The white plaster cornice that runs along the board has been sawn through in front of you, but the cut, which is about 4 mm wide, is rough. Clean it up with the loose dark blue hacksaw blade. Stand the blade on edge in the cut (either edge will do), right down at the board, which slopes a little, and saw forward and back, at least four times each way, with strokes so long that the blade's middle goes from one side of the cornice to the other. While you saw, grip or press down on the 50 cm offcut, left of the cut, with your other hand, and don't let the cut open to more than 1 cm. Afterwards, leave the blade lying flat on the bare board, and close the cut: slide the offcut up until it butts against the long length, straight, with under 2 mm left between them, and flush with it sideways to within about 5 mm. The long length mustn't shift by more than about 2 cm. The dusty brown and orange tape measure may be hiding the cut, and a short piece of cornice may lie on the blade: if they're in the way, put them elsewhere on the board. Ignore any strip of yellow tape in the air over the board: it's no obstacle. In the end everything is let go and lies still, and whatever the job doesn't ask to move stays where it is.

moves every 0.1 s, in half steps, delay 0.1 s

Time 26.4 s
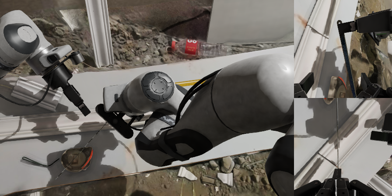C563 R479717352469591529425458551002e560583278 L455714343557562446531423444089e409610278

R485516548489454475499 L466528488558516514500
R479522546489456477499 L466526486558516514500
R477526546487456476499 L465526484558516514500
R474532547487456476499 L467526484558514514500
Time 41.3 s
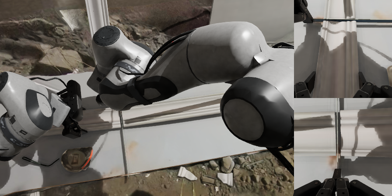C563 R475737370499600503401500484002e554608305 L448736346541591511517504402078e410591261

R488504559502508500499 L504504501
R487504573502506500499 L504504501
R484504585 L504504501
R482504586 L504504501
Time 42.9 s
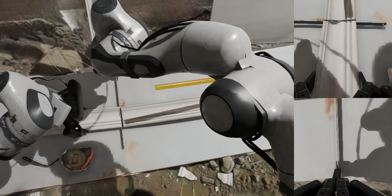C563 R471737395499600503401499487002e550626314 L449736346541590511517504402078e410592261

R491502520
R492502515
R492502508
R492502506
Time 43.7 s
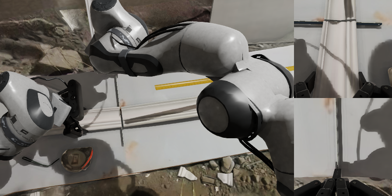C563 R471737398499600503401499486002e549628314 L449736346541590511518504402078e410592261

R495500505
R495500505
R495500505
R495500505
R495500505
R495500505
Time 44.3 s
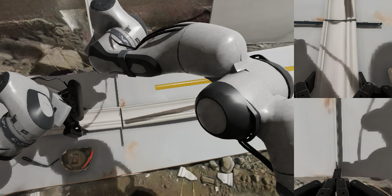C563 R470737398500600503401500486002e548628314 L449736346541590511518504402078e410592261

R495498505
R495498505
R497498505
R498496501504502501499
R500492498506502501498
R503494488506502501498
R505494479508502502498
R511494463508502502499
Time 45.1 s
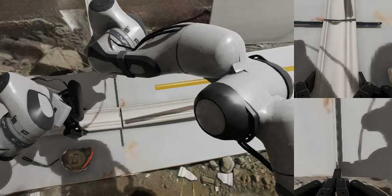C563 R470737398499600504401500486002e548628313 L449737346541590511518504402078e410592261

R516494448506504499499
R520494431
R524494417
R526496407
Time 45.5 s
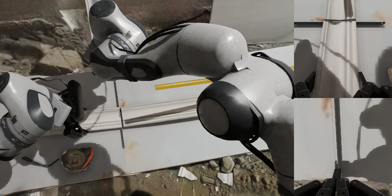C563 R470737395498600507401499486002e549624312 L449737346541590511518504402078e410592261

R528496400
R529496396
R529496394
R526494397
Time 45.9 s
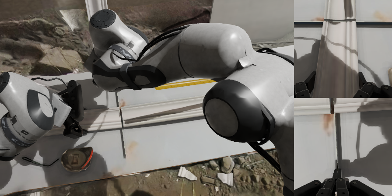C563 R471738386499600507401500486002e550617310 L449737346541590511518504402078e410592261

R525494401
R523494409
R523494419
R520494433
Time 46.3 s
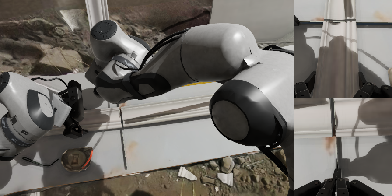C563 R473738377500600507401501486002e552611307 L449737346541590511518504402078e410592261

R518492443
R511494462
R504496476500502502499
R499496504
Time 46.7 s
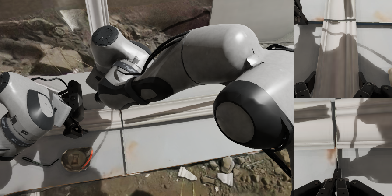C563 R474738373500600506401501487002e552609305 L449737346541590511518504402078e410592261

R494494525
R489494555
R484494578
R484498566
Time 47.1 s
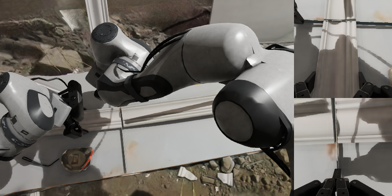C563 R474737377500600507401501487002e552610306 L449737346541590511518504402078e410592261

R482504566
R484506560
R482506557
R486504542
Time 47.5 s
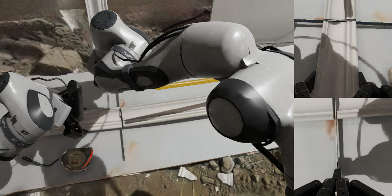C563 R473736387500600507401501488002e551616309 L449737346541590511518504402078e410592261

R485504538
R486502532
R485502529
R486500525
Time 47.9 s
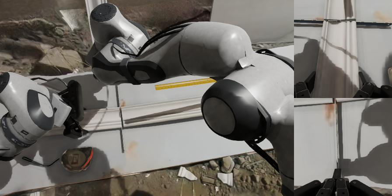C563 R472737393500600507401501488002e550621311 L449737346541590511518504402078e410592261

R488502524
R490500518
R490500518
R490500518
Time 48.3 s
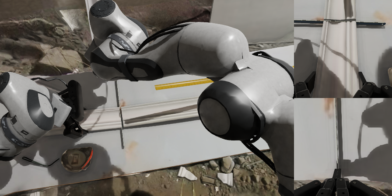C563 R471737396500600506401501487002e549624312 L449737346541590511518504402078e410592261

R490500518
R490500514
R492500508
R493500504
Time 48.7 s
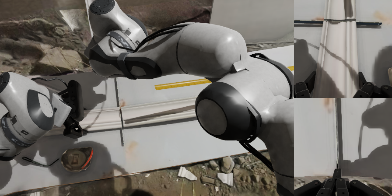C563 R471737398500600506401501487002e548627313 L449737346541590511518504402078e410592261

R493500503
R493498503
R495498503
R495498503
R495498503
R495498503
R495498503
R496500501
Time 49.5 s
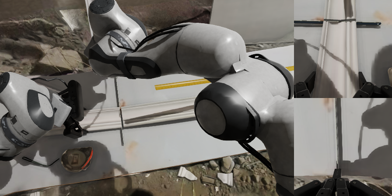C563 R470737398500600506401501487002e548627313 L449737346541590511518504402078e410592261

R496500501
R496500499
R496500499
R496500499
R496500499
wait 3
R499498496502500500499
R502494492504500501499
R504496482
R508496473506500501499
R514496458
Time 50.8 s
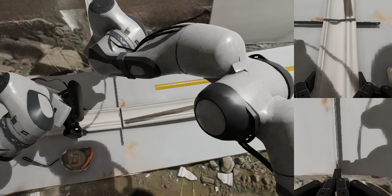C563 R469737398499600506401500487002e548627313 L449737346541591511518504402078e410592261

R522496443
R528496426
R531498413 L501500504
R534496401 L503500507
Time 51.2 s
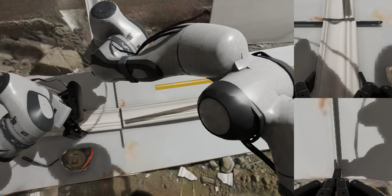C563 R469737395497600508401498486002e549624312 L448737345540591511518504402078e411591261

R537496396 L503500507
R538496392 L503500507
R538496390 L503500507
R538498392 L502500509
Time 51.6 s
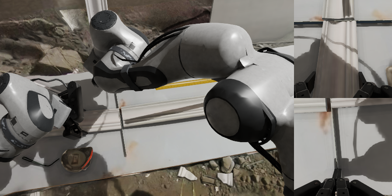C563 R470737387497600509401498486002e551617310 L448737345540591511518504402078e411591261

R536496398 L502500509
R535496405 L502500509
R533496413 L502500509
R528494424 L502500509
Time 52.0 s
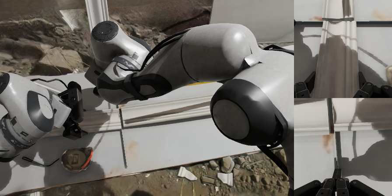C563 R472738379498600509401499487002e552611307 L448737345540591511517504402078e411591261

R524494434 L502500509
R519496453 L502500509
R513498470499502498498 L502500509
R509498498 L502500509
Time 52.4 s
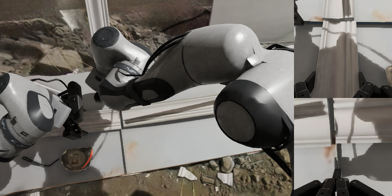C563 R473738374498600508401499487002e552609305 L448737345540591511517504402078e411591261

R505496522 L502500509
R500496551 L502500509
R494494579 L502500509
R494498568 L502500509
